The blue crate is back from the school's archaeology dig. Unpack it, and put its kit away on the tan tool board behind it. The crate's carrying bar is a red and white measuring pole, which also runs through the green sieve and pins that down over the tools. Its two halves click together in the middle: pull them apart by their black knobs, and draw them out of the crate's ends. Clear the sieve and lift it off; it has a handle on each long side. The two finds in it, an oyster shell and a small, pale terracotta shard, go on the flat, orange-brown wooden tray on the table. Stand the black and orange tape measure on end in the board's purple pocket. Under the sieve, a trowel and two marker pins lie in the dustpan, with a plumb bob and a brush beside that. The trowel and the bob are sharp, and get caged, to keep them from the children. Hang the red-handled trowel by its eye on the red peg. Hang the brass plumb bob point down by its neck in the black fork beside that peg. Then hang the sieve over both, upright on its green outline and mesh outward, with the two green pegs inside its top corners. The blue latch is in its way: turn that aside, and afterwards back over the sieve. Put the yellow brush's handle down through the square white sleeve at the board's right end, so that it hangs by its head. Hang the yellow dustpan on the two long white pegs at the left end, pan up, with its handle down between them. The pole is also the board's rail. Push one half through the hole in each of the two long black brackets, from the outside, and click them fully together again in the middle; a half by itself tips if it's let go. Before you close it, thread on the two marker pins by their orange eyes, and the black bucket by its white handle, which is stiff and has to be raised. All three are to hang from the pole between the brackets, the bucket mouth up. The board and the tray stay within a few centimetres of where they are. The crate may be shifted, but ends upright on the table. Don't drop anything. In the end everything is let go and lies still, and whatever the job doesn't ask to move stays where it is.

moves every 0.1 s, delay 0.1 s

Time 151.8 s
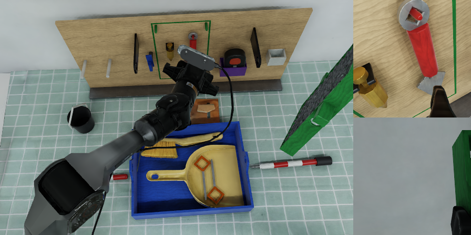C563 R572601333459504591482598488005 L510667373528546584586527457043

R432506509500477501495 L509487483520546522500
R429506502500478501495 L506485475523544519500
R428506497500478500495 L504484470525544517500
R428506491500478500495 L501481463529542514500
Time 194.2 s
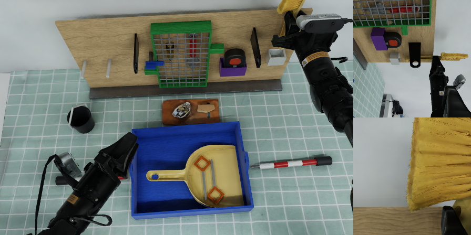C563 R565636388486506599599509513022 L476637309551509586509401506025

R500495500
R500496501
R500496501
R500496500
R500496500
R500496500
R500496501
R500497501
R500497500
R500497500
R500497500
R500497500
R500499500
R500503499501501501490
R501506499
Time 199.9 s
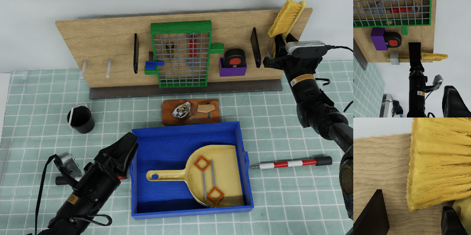C563 R564657388485505599598511514022 L476637309551509586509401506025

R504525499503501500490
R503523500
R503519500
R502518500
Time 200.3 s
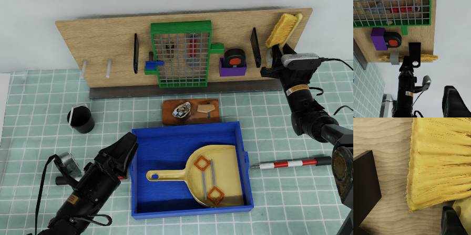C563 R565665388486503599598511514022 L476637309551509586509401506025

R502511500
R502505500
hold
hold
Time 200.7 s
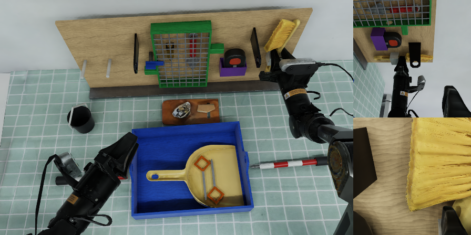C563 R565669388486502599598511514022 L476637309551509586509401506025

hold
hold
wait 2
R501500500500500499515
R501500500500500500515
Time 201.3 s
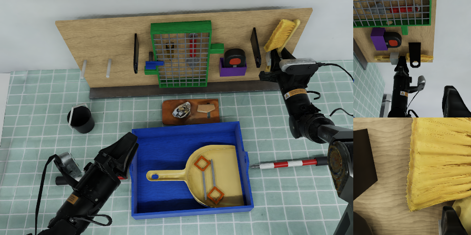C563 R565669388486502599598511514023 L476637309551509586509401506025

R501500500500500500512
hold
hold
hold
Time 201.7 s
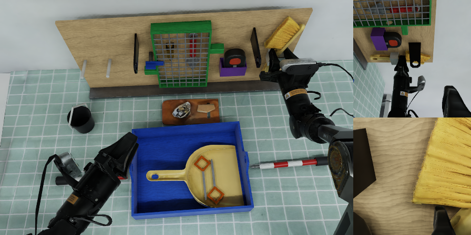C563 R565669388486502599598511514035 L476637309551509586509401506025

hold
hold
hold
R500500489
R501500478
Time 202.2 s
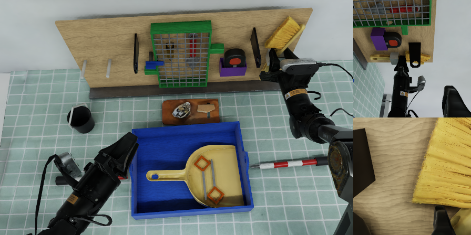C563 R565669388486502599598511514035 L476637309551509586509401506025

R501499470
R501496468
R501494465501501499500
R501496461499501499500
